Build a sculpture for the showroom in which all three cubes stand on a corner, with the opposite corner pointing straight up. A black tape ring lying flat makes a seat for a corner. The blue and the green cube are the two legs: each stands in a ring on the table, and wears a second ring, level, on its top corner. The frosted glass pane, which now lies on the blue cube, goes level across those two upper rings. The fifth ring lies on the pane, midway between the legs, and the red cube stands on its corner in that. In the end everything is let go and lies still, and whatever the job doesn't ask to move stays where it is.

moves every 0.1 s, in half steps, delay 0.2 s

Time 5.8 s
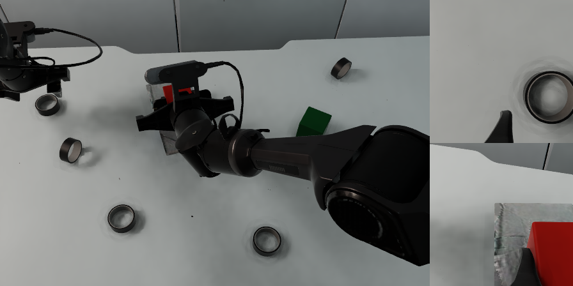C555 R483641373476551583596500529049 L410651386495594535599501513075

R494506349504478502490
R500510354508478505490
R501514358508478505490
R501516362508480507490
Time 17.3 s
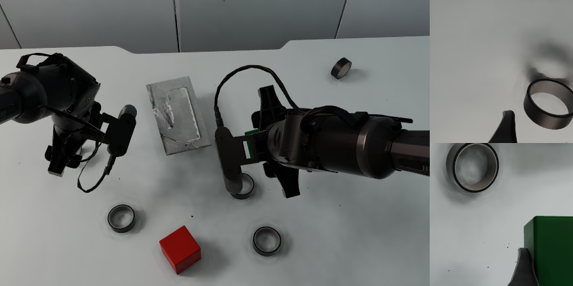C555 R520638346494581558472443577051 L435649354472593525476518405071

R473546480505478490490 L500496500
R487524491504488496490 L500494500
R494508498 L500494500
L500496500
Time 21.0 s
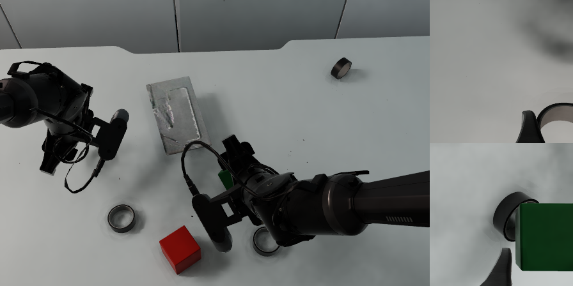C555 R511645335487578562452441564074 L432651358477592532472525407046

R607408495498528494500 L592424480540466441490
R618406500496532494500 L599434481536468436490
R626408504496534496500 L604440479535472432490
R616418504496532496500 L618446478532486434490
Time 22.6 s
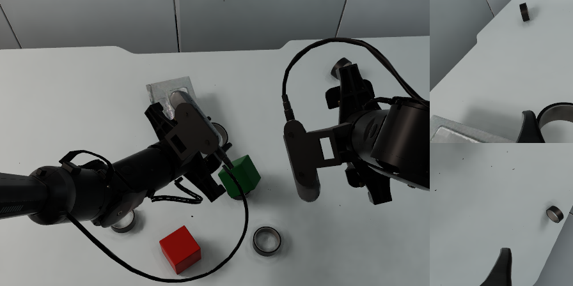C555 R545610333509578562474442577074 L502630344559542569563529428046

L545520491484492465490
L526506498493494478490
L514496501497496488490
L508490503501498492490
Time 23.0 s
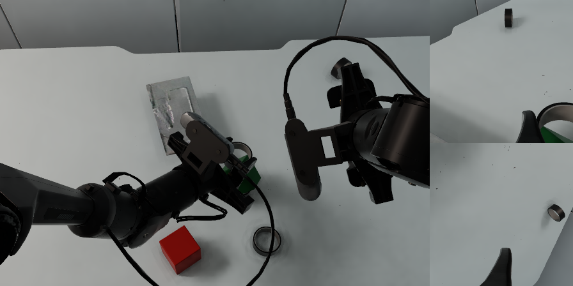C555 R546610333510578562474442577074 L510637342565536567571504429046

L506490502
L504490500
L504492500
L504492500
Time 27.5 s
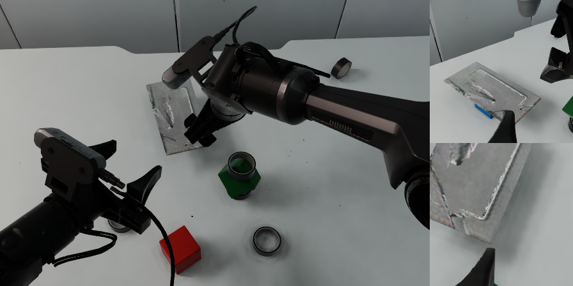C555 R503635361497587549578471556095 L471617326550532580584502447071

R416538535493538540500
R439530520494528528500
R466518506495516516500
R480510497498508506500
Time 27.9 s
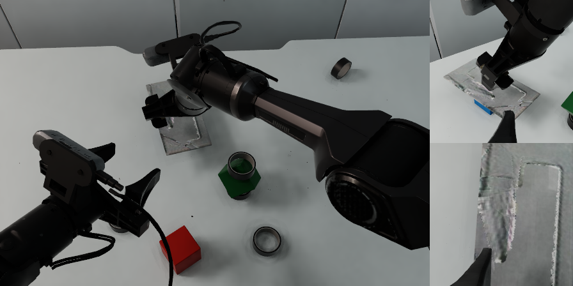C555 R486643371488586549595497530098 L471618325550533580584501446071

R488506493
R490506493
R490506493
R492506493
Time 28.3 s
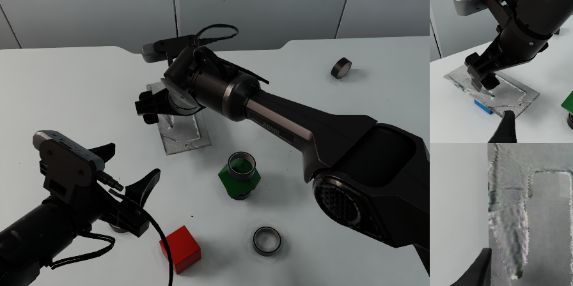C555 R485644371487587548596499527098 L471618325550533580584501446071

R492504493
R496502496
hold
hold
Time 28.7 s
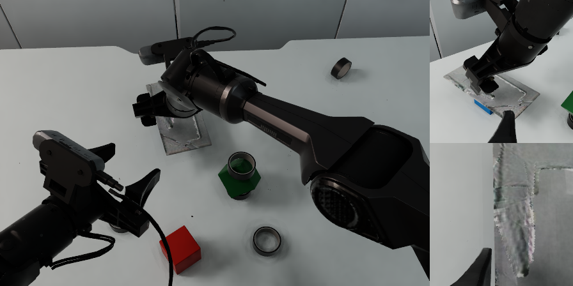C555 R484645370487587548596500527098 L471618325550533580584501446071

hold
R497516510500498500500
R495530520
R492540526
R494542530
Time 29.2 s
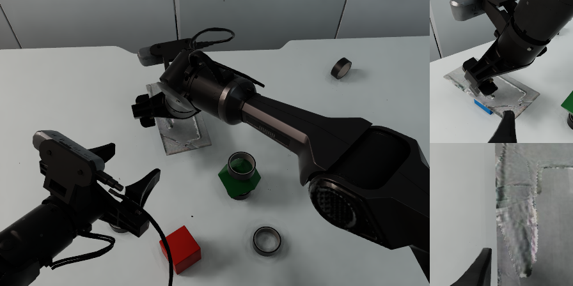C555 R483646370487587548596500527098 L471618325550533580584501446071

R496534526
R498524524
R501512516
R501506512
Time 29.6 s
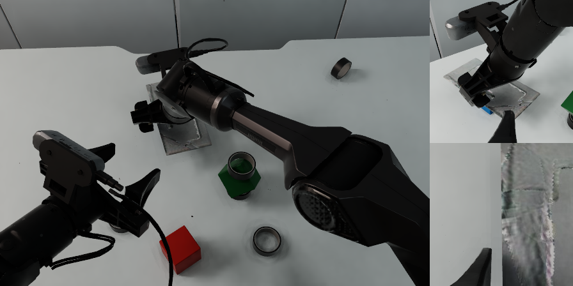C555 R481653374487587548596499528098 L471618325550533580584501446071

R503502508
R504500506
R504500504
R506500504
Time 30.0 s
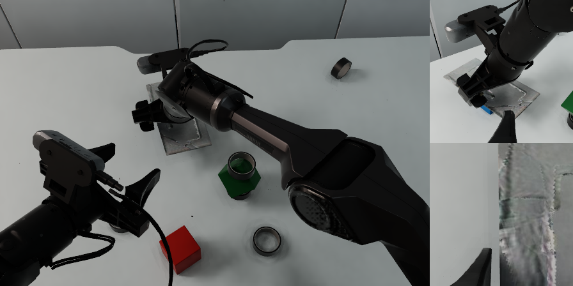C555 R481654375487587548596499528098 L471618325550533580584501446071

R506500504
R506502504
R504500504500498502479
R502498502500498500479
R500498500500498500489
R500498500502500500489
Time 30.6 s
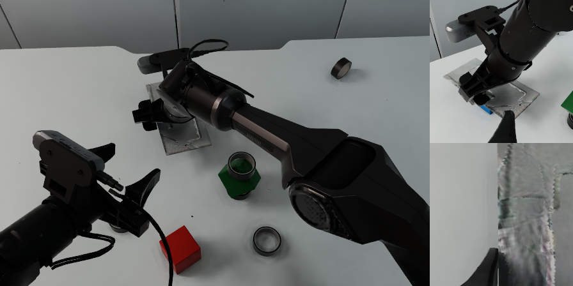C555 R481655375486587548596499528089 L471618325550533580584501446071

R500486500500500500489
R500474502
R512456503502502500490
R520438503502504502490
R546430505504510504490
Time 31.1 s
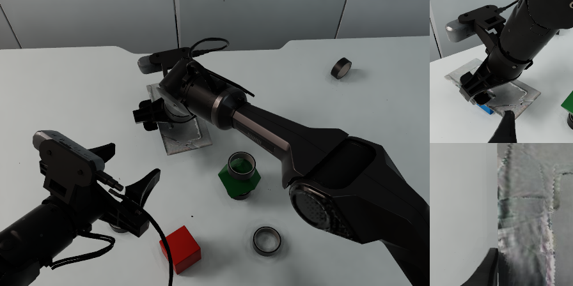C555 R482654375488588546596499528089 L471618325550533580584501446071

R572426509504514504490
R592436510504518504490
R601444513508520505490
R605452513508520505490 L507510514484498493500
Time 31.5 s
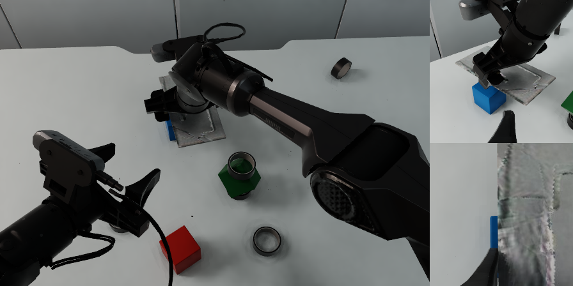C555 R490646374490589545597499524089 L471618325550533580584501446071

R607456513510520505490 L514520527471496488500
R607460513510520503490 L523534550449488483500
R607464513510522503490 L528550564435482484500
R607468513508520503490 L527564580430474497500
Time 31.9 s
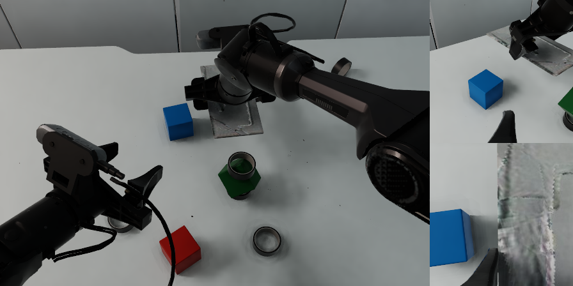C555 R509641374496589546599499512089 L472619327550538577585493448071

R608472511508520505490 L526572590433468514500
R608476511508520505490 L526578596446462532500
R606482511508520503490 L528580596455458543500
R594488510508518503490 L526576588469448542500
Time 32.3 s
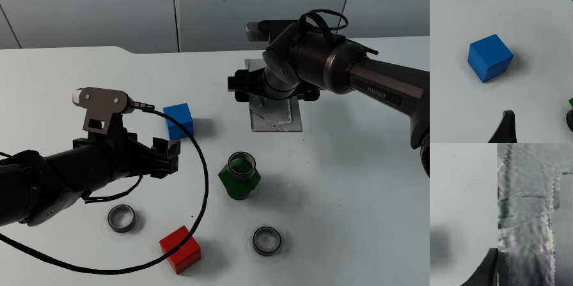C555 R531639375503588547600499497089 L478630343536568564593477471071

R584492510508514503490 L521570580480438537500
R559492510508510503490 L516556567494434526500
R544492509508508503490 L512542559507436518500
R521488509508504501490 L507528543511450513500
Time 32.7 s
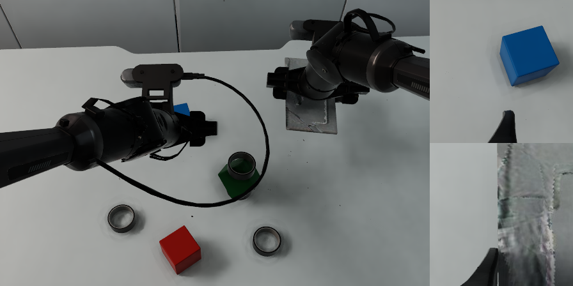C555 R545640375507588547599499488089 L482640356506581559600494499071

R505486508508500501490 L504520530513462509500
R497484510508498503490 L501510516508478507500
R495482508508498503490 L499506508504488504500
R493482508508498503490
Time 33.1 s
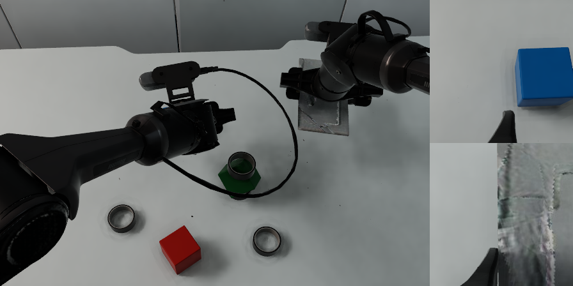C555 R550640375509588547599498484089 L484645363484577562597499525071

R493484508508498503490
R496486506506498500490
R498492504 L504502500
hold
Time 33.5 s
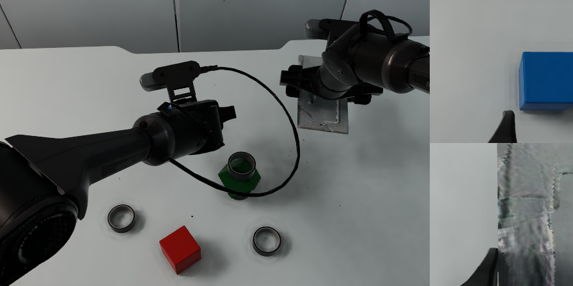C555 R549639376508587549599500485089 L484645364482577562596500528071

hold
hold
hold
hold
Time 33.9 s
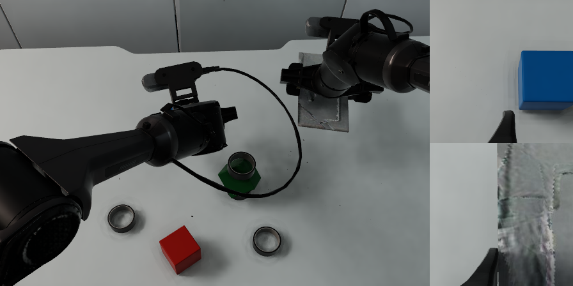C555 R549638376508586550599499485089 L484646364481576562596501529071

L493520518
L486542535502502500500
L483556547
L480562555
L487548545
L494534536
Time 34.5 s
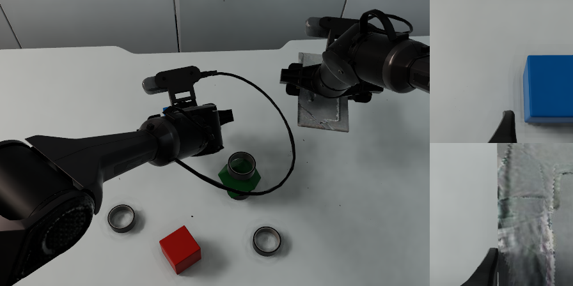C555 R549638376508586550599499485089 L482652368480576562596502529071

L496520524
L499510516
L501504510
L499500508
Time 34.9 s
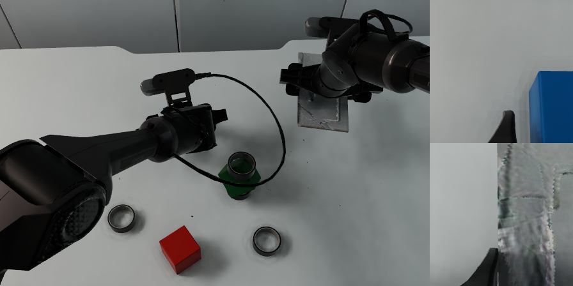C555 R549638376508586550599499485089 L480659373480576562596501529071

L500500506
L502500506
L502500506500504500490
L502502506500504500490
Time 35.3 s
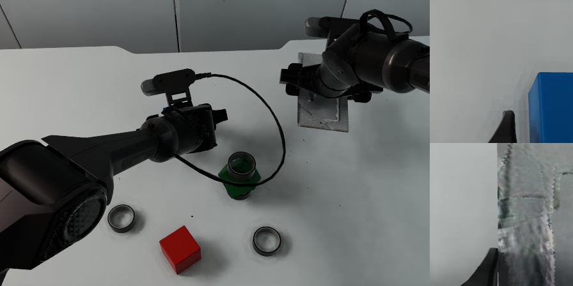C555 R549638376508586550599499485089 L480659373480576562596501529071

L500500504500502500471
L500500502498500498475
L500498500500500500488
L500498500500500500489
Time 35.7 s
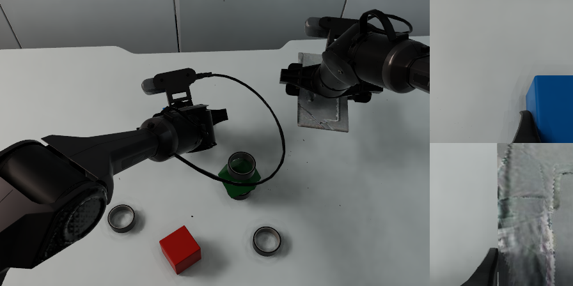C555 R549638376508586550599499485089 L480659374481576562596502528050

L500482498500500498489
L500464498
L497436480494500496490
L497412460490500493490
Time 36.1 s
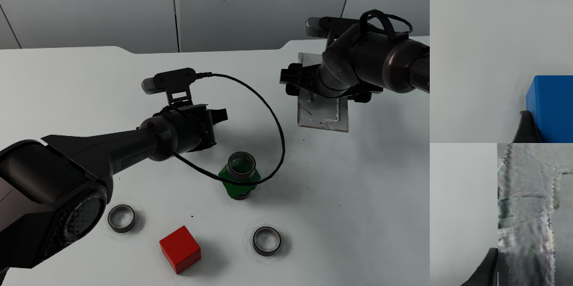C555 R549638376508586550599499485089 L480659374481576562596502527050

L495404426485502485490
L493408397479504481490
L502422374474508470490
L515430365472510464490
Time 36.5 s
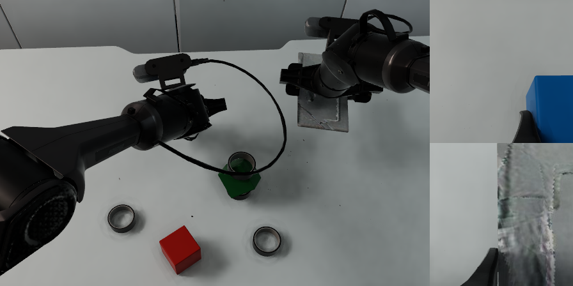C555 R549638376508586550599499485089 L479644365487582556597497526050

L537444360471512456490
L555454359471514450490
L575468359472516444490
L589478362472516442490
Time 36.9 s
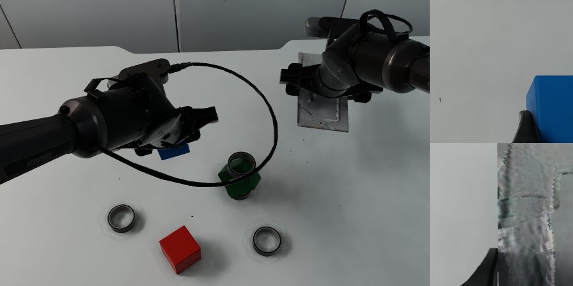C555 R549638376508586550599499485089 L482635343508591542595481523050

L600492374474514444490
L608502385473512446490
L612520409477506454490
L615536431478502462490
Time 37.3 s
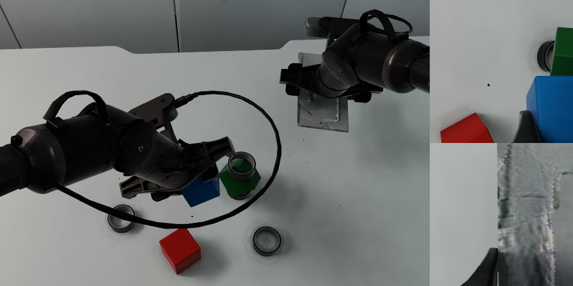C555 R549638376508586550599499485089 L497634321538589524588457521050

L605552461482498473490
L594566478485498483490
L573552495491496487490
L556536504495496492490
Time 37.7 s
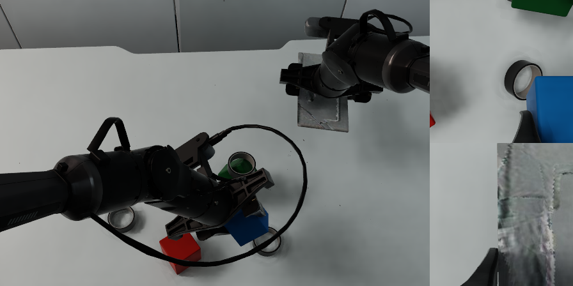C555 R549638376508586550599499485089 L514643312553584513580445526050

L534514504498498494490
L520502501
L512496499
L508494499
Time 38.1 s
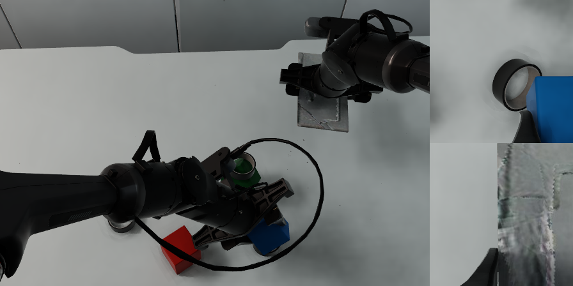C555 R549638376508586550599499485089 L520648313555583512578444528050

L508496497
L508496497
L506496498
L504496498
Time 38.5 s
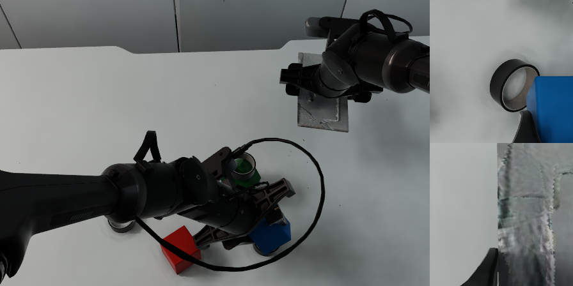C555 R549638376508586550599499485089 L520648313556582512577443528050

hold
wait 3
L500512506502502500490
L499526510506506502490
L497536508510512503490
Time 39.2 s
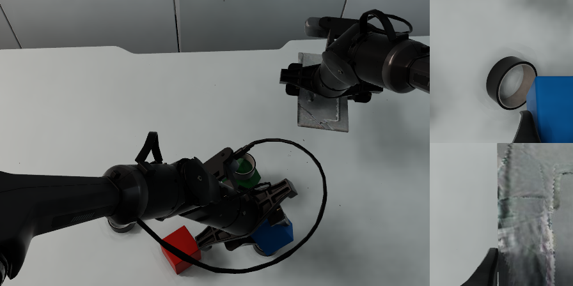C555 R549638376508586550599499485089 L521648312556582512577443528050

L496538506512516505490
L494530504512518505490
L492524501512516505490
L492518499510514503490
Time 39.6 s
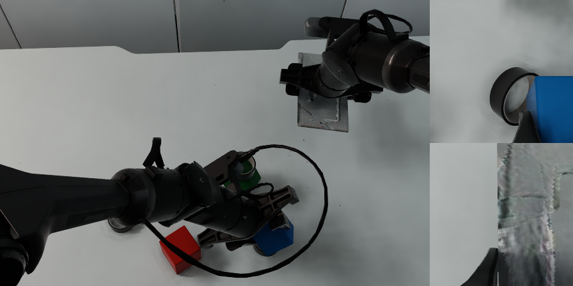C555 R549638376508586550599499485089 L522652313557582513579442519050

L492516499508514503490
L490516497504508504490
L490514495
L490512495492492501490
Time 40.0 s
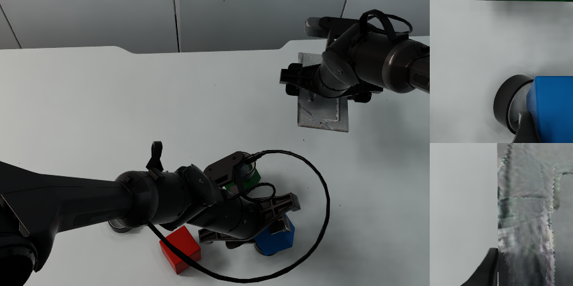C555 R549638376508586550599499485089 L522653314557581513581441509050

L488512497484482499490
L488512497478474499490
L488512497476470498490
L490508495482478499490
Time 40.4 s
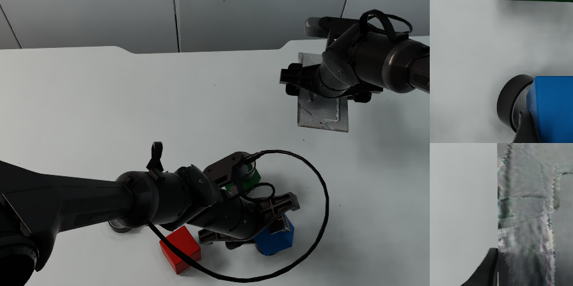C555 R549638376508586550599499485089 L522654314557581513580441513050

L490502497490490501490
L490500497496496502514
L490500497498500502514
L482486497498500502513
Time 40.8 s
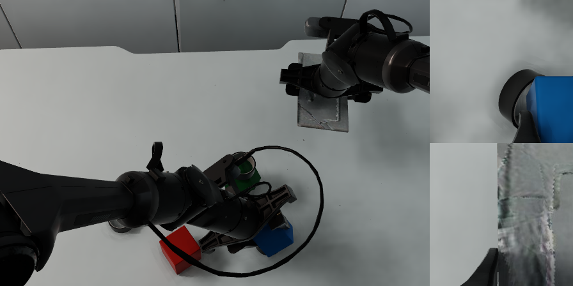C555 R549638376508586550599499485089 L522654314557581513577442528052

L472472494498500502505
L459452489498502502509
L445444484498502502507
L427446485499510510507
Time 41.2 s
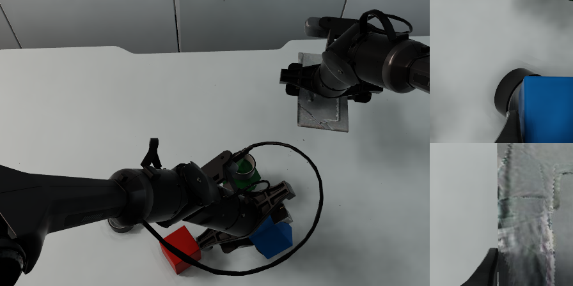C555 R549638376508586550599499485089 L520650314557581515576442528068

L413452488503518516505
L382474500508530533500
L357494507513540545500
L339516511517546553500
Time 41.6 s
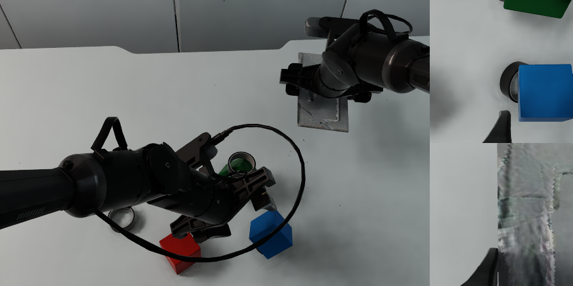C555 R549638376508586550599499485089 L510639314554583514580444522076

L331528513518550557500
L335538515518552555496
L339544515516552555500
L357550513515546549500
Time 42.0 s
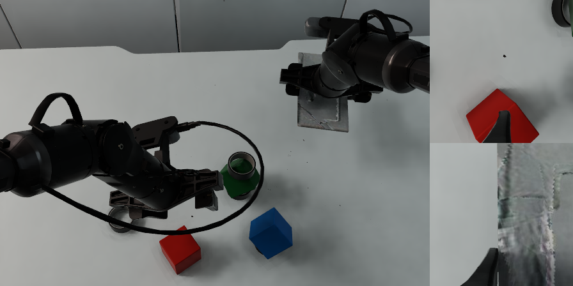C555 R549638376508586550599499485089 L483641318531594513595470491075

L371550510513542545500
L403544506510532533500
L428538503506524524500
L456528499501512514500
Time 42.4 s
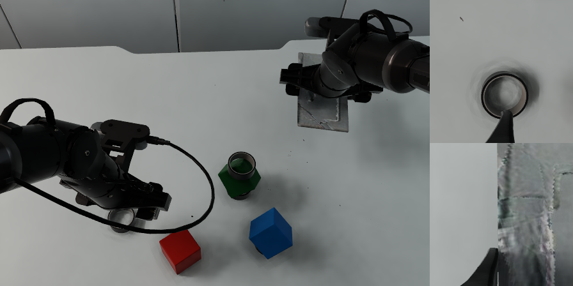C555 R549638376508586550599499485089 L465646321513598516595492469074

L474520494497506510500
L485514491498502506500
L487514491
L487514491
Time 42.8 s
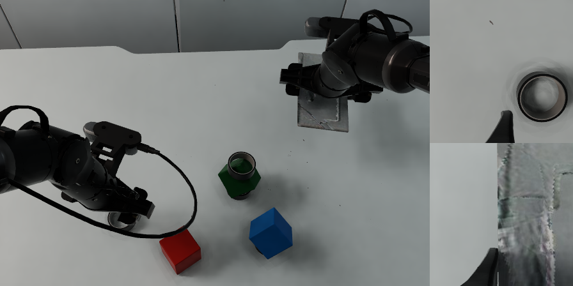C555 R549638376508586550599499485089 L459649323508598518593499462074

L487514489
L491512491
L492508493
L496504498
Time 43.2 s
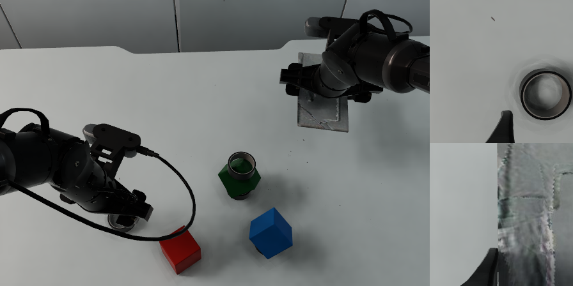C555 R549638376508586550599499485089 L458650322507598517592500461074

hold
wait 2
L502520504500502500500
L501542508500506500500
L503556510500506500500
